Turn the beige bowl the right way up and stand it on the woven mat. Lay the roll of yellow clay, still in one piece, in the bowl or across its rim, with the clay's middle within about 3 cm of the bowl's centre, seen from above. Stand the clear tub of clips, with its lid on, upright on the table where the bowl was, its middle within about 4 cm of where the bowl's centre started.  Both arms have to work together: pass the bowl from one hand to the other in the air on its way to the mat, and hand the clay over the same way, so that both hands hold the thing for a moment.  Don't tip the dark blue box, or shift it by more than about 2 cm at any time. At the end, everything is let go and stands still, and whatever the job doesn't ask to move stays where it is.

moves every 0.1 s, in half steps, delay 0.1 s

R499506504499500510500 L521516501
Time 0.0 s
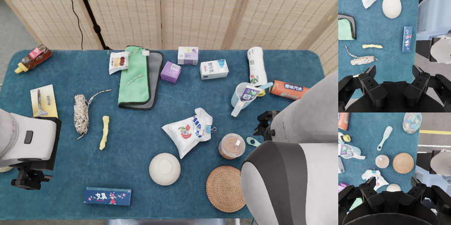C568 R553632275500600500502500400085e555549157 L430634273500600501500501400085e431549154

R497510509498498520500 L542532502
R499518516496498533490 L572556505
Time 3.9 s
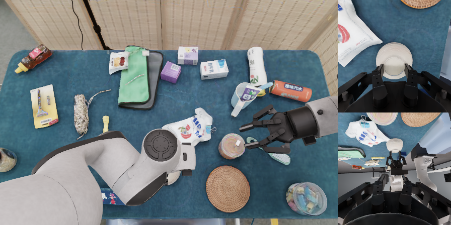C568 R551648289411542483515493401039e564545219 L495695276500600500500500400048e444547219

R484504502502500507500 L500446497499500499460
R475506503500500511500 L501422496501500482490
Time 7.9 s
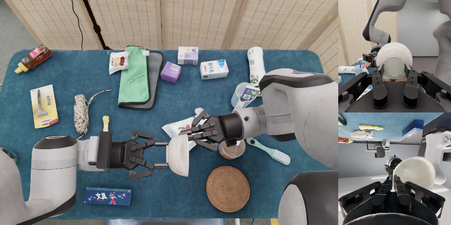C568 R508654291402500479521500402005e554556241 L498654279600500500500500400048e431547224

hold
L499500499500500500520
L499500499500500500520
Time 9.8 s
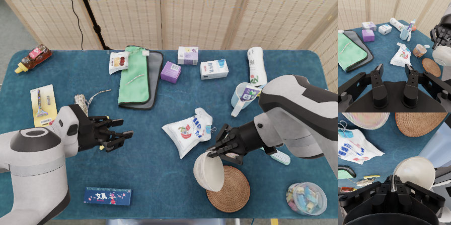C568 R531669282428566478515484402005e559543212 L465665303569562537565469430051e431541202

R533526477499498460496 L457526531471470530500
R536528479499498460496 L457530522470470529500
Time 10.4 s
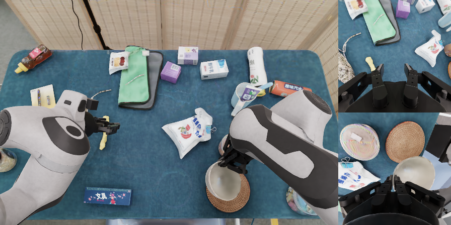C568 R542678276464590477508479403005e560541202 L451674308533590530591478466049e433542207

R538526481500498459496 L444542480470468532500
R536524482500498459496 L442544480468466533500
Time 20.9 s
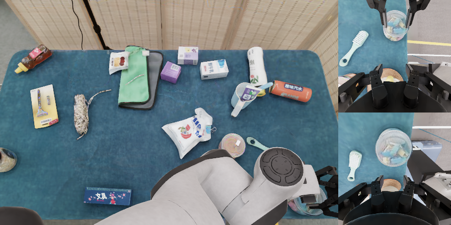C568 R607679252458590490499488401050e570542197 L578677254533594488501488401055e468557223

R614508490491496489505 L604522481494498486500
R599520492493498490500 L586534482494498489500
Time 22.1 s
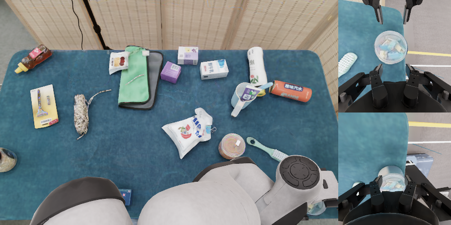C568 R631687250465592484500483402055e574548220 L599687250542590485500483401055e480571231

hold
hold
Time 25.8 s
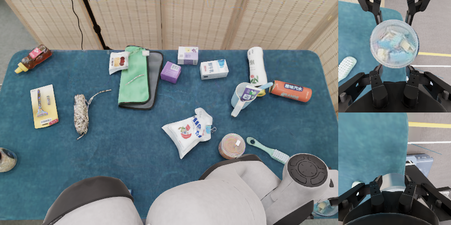C568 R629686250466593484500482402055e573546217 L603688251541590484500483401055e482573231

R442426508500502503500 L461420509499500499500
R414436509499504501500 L432428513499504499500
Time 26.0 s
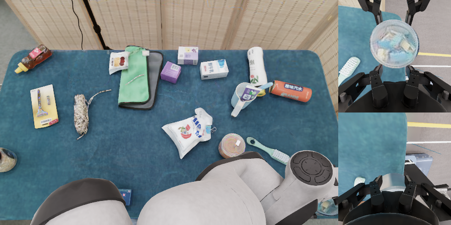C568 R627679251466593484500483401055e572544209 L601681252541590485500483401055e479569230

R386472515499508501500 L404466522499506499500
R379494520499508501500 L397488526500508497500
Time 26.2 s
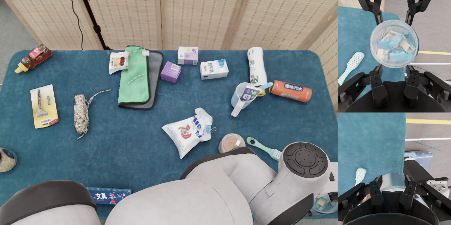C568 R618673253466593485497483401055e570542197 L592675254541590483498483402055e472563229

R377506518499508501500 L396500525500508497500
R379504520500508500500 L397496526501508496500
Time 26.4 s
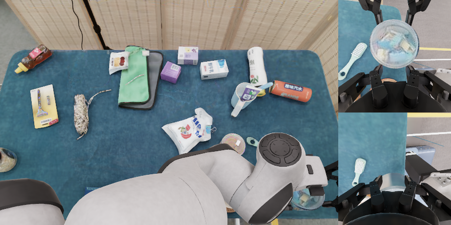C568 R606673255465593486494483402055e569542190 L580675257540590482495482402055e464559229

R379500520501508501500 L397490524500508497500
R377502518500508503500 L397492524500508497500
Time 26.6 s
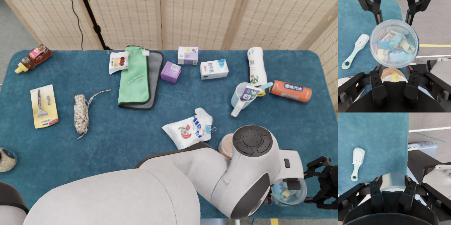C568 R595673257465593487491483402055e567542184 L569675260540590481492483402055e458555229

R377504521500510503500 L399494525500508497500
R379502523500510503500 L399494525500508497500
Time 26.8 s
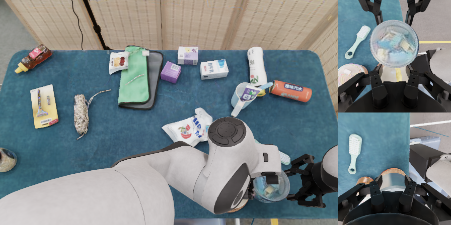C568 R583673260465593488488483402055e566542180 L557674263539590479488482402055e452552226

R379500520500508503500 L399494522499510499500e471472453
R379500523500508500500 L399492522500508500500e479474450
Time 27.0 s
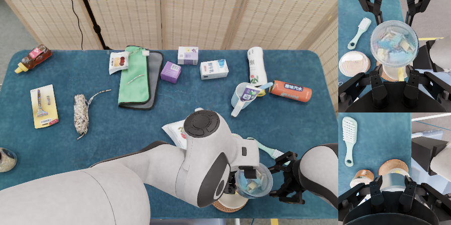C568 R571673262464593489485482403055e565542178 L545674266539589478485482403055e448549223

R379500523500508500500 L399494522500508500500
R379500523501510501500 L399498522499510499500
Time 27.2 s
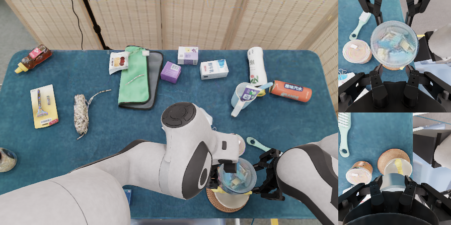C568 R560673264464593490482482403055e565542177 L534674269538590477482483403055e445546218

R379498523501510501500 L400498523497510497500
R380498524501508501500 L400496523499508499500
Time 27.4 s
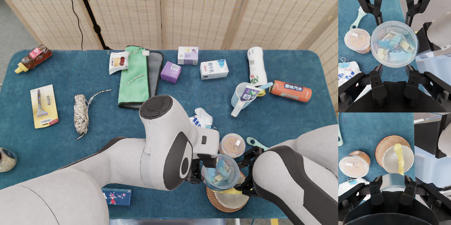C568 R548673266464593491478482404055e565542178 L522674272537589475478482404055e443545215

R377500524500508503500 L400496521500508500500
R377504524500510503500 L400498521500508500500
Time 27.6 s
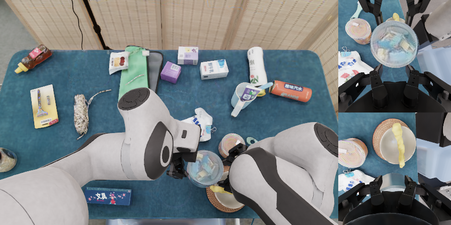C568 R536673268464593492475483405055e564542180 L511674275537589474475483405055e441544212

R386520521501510501500 L406518518499510499500
R393536517501510501500 L413538513499510499500
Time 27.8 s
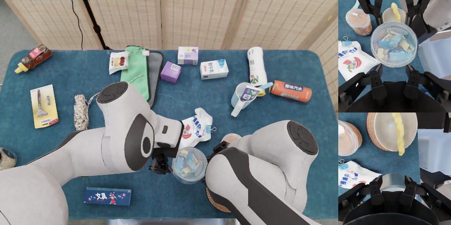C568 R525674270463593494472482406055e562541185 L499674278536590474472483405055e439543211

R414558512501508501500 L434560506499508499500
R428566512501506501500 L448570503500506500500
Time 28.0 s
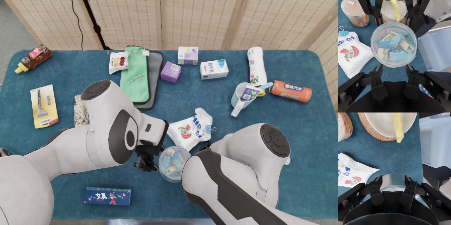C568 R515679271463593495469482407055e558541193 L490679280535589472469483406055e437544214

R456568508 L474572498
R475566509 L491570497
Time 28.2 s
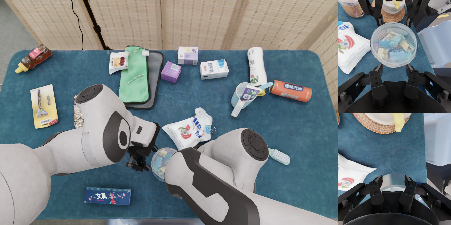C568 R509687271463593495467482407055e552541203 L485687280535589472467483407055e435546220

R487554510 L506560497
R489544509 L506550497
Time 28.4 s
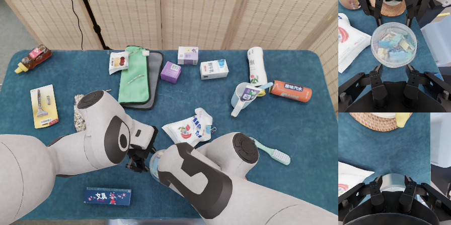C568 R509694271463593495467482407055e546543210 L484694281535589472467483407055e433549227

R487528507 L504534496
R487520507 L506524494
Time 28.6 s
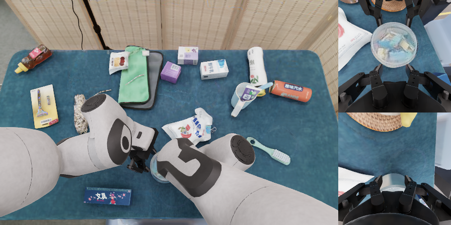C568 R508699271463593495467482407055e542545215 L484698281535589472467484407055e432551231

R490510507 L507516496
R490506507 L507512496
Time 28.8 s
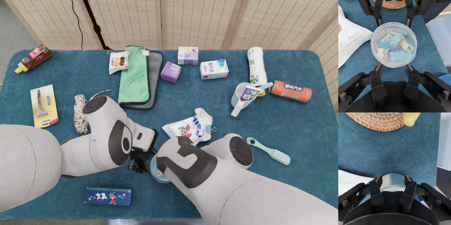C568 R508701271463593495467482407055e540546217 L484700281535589472467484407055e432552233

R499504504 L501508496
R504506501 L494506497
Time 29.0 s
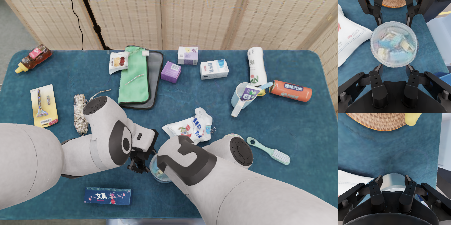C568 R508701271463593496467482407055e540546218 L483701281535589472467484407055e432553234

R510504498 L489504500
R514502497 L483502503
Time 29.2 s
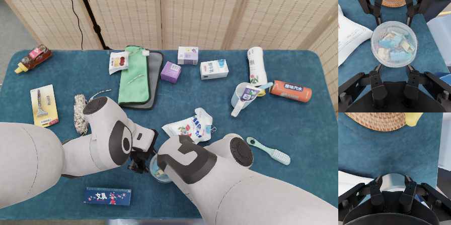C568 R509701271462593496467482407055e540546218 L483702281535589472467484407055e432553234

R513472498 L486476500
R507440501 L491448497
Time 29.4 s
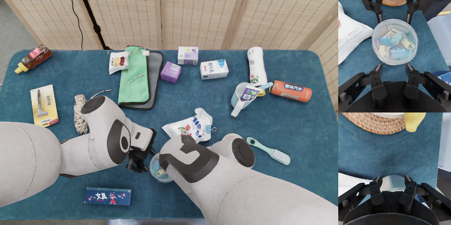C568 R510701271462593496467482407055e541545217 L482701282535589472467484407055e432552233

R516404501 L490410502
R531396496 L487398505
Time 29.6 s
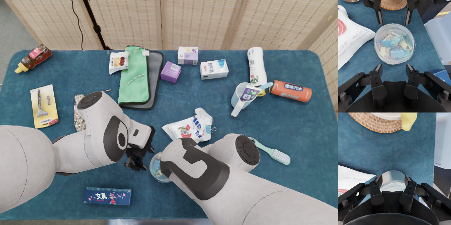C568 R510693271462592496467483407055e547543210 L482694282535589472467484407055e432549228

R559402501499500499520 L474402522497500500520
R577412507499500499520 L467412538497500500520
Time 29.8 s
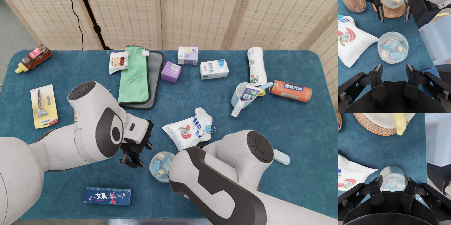C568 R513682271462592497467483407057e556541198 L480683284535590472467484407056e434546219

R572436505499500499527 L466432539496500502527
R555448503499500499518 L472446529497500503518
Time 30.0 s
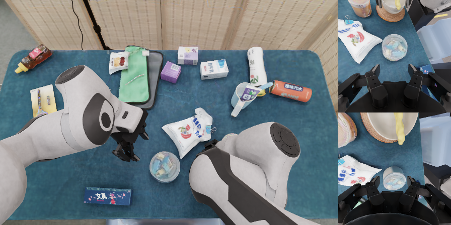C568 R522674272462592496467483407071e563541187 L477674289535589472467484407071e434544215

R524476501499500499510e495504470 L489474509499500501510
R509492503e490500490 L493494499
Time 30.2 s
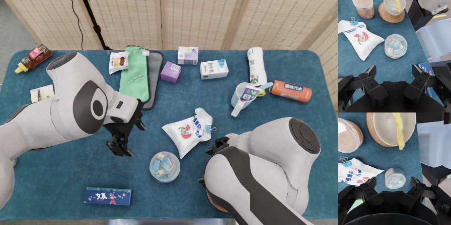C568 R526669272462592496467482407084e564542181 L475669292535589471466483407084e434544214

R499504501 L494506492
R499502504 L496504496
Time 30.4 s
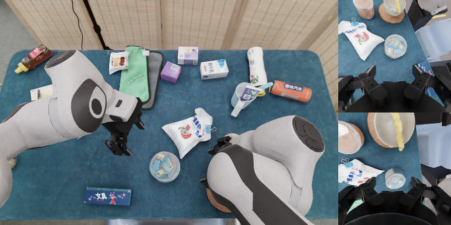C568 R527669272462593495467482407085e563542180 L475669292535589471466483407085e434544214

R502500504 L497502497
L497502497
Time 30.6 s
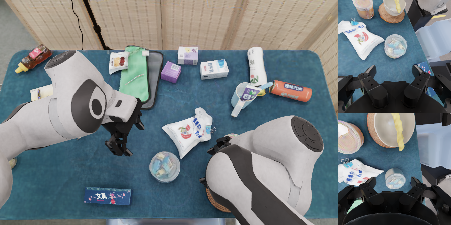C568 R526669272462593495467482407085e563542180 L475669291535589471467483407085e434544214

L497502497
hold
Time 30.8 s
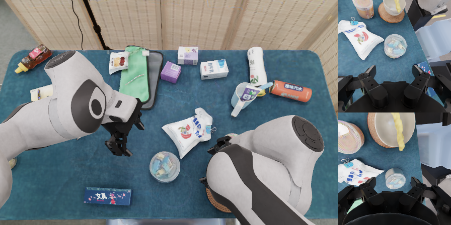C568 R527669272462593496467482407085e563542180 L475669291535589471467483407085e434544214

hold
hold
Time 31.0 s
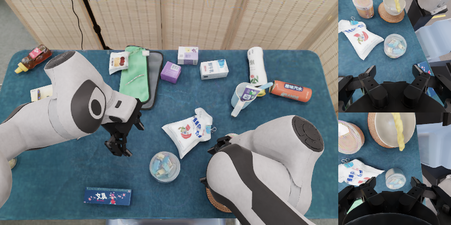C568 R527669272462593496467482407085e563542180 L474669291535589471467483407085e434544214

hold
hold
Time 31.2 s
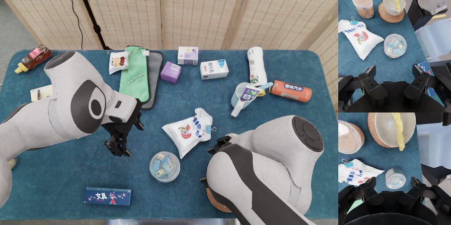C568 R527669272462593496467482407085e563542180 L474669291535589471467483407085e434544214

hold
hold
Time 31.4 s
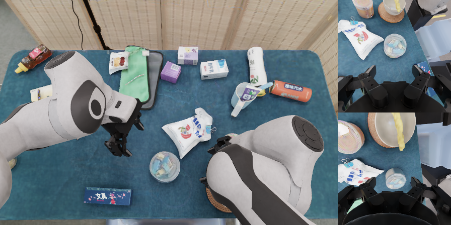C568 R527669272462593496467482407085e563542180 L474669291535589471467483407085e434544214

hold
hold
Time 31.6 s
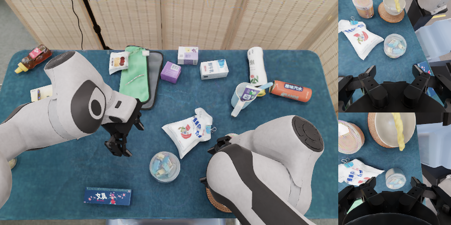C568 R527669272462593496467482407085e563542180 L474669291535589471467483407085e434544214

hold
hold
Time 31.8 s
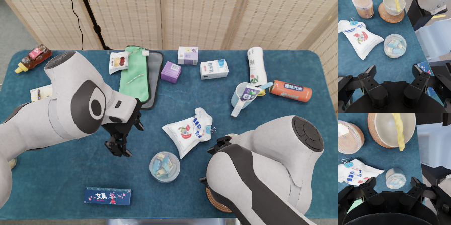C568 R527669272462593496467482407085e563542180 L474669291535589471467483407085e434544214

hold
hold
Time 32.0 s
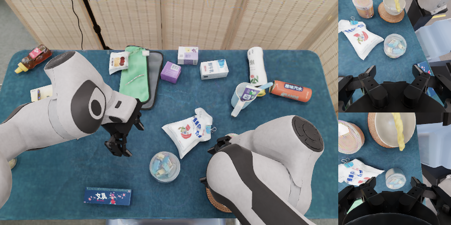C568 R527669272462593496467482407085e563542180 L474669291535589471467483407085e434544214

done
